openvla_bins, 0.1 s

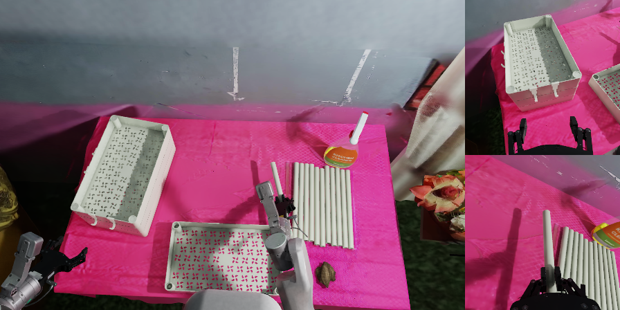R 156 145 1140, 12 -43 89, 91 -32 -27, 14. L -434 248 944, 29 -39 87, 92 35 -15, 70. Camera 1177, 0 -46 -89

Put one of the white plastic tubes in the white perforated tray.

121 135 125 125 118 117 0 128 128 128 128 128 128 255
